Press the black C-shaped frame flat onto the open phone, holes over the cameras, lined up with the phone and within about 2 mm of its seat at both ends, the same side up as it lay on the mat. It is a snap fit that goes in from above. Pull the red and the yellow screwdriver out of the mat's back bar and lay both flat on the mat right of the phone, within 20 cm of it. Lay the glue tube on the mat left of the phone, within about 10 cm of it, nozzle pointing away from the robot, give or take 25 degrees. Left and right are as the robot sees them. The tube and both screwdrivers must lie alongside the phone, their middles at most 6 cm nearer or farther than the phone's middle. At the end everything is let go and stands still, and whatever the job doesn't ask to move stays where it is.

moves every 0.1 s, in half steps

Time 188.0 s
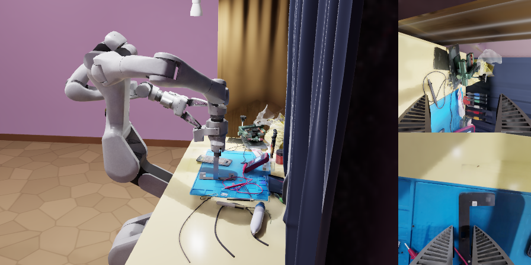C520 R516696655500600501505499600032e466581596 L510663755592538489538408495119e345623761

hold
R497502500
R497504500
R496506502
R496508502
R497510500
R498510499
R500510500
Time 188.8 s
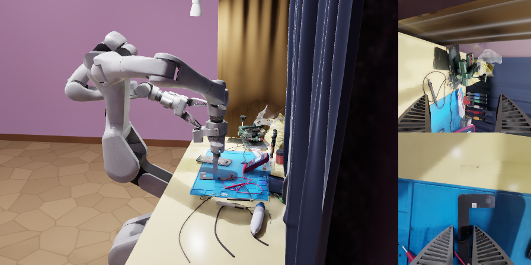C520 R515697655500600501505499600032e466581596 L510663755592538489538408495119e345623761

R500508500e504492505
R501508498e502492504
R506502499
R504504498
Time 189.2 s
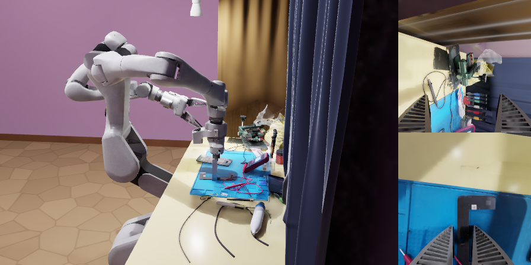C520 R514698655499600501505499600032e466580596 L510663755592538489538408495119e345623761

R504504498
R504504498498500499494
R502504497498500499494
R502502497498500499488
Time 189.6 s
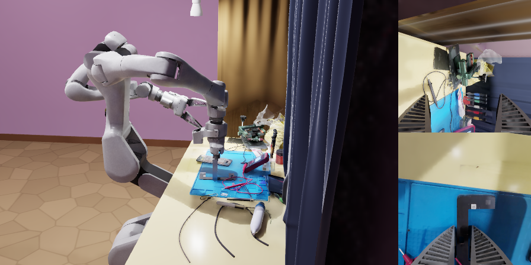C520 R515698655500600501505499600026e467580596 L510663755592538489538408495119e345623761

R502502497498500499489
R502502497500500500494
hold
hold
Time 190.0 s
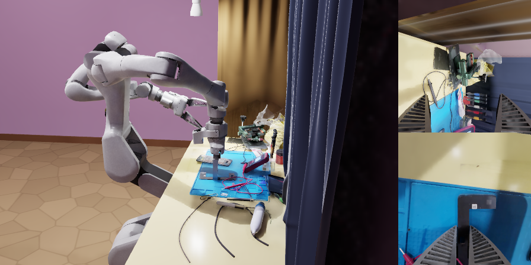C520 R515698655500600501505499600018e467581596 L510663755592538489538408495119e345623761

hold
R499500504498500499504
R499498512
R498498526
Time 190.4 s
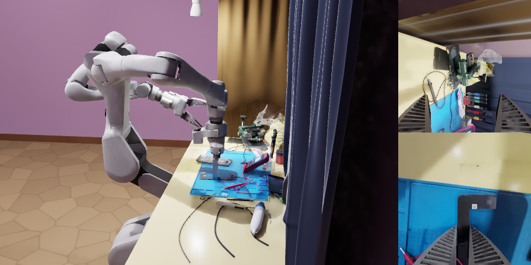C520 R515698656500600500505500600018e467580597 L510663755592538489538408495119e345623761

R496498538
R495496542
R494496541
R491498528
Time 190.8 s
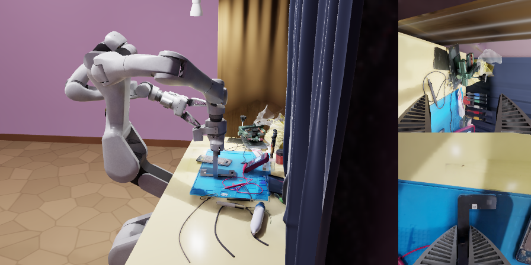C520 R516698662501600500505500600018e470580600 L510663755592538489538408495119e345623761

R489488527
R488478531
R489472534
R498468522
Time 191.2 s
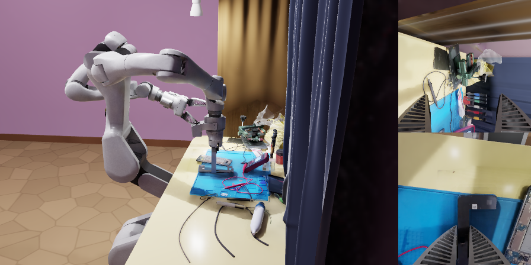C520 R514694667500600500505500600018e471579602 L510663755592538489538408495119e345623761

R500478513e504476508
R502490507e502482504
R502494504
R499496504
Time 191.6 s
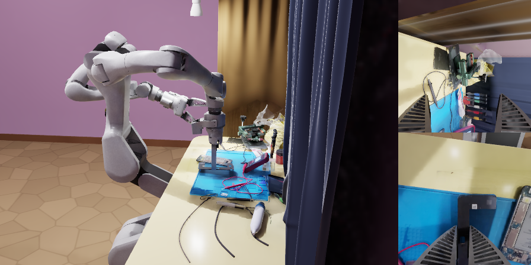C520 R514693668500600500505500600018e472576603 L510663755592538489538408495119e345623761

R500498503
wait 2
R497496530502510501500
R496494558502518501500
R495494569499518502500
R491496567499518502500
